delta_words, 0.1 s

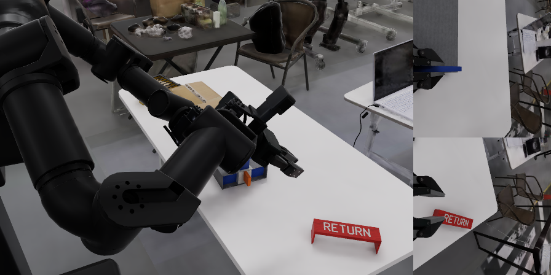R 196 545 690, 76 64 8, 11 -1 -99, 32. L 103 650 882, 72 64 27, 35 0 -94, 9. Camera 761, 0 56 83, 100 0 0

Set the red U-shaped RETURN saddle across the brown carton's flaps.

R tipaway 0 close 1 L right 0 tipaway 0 close 9
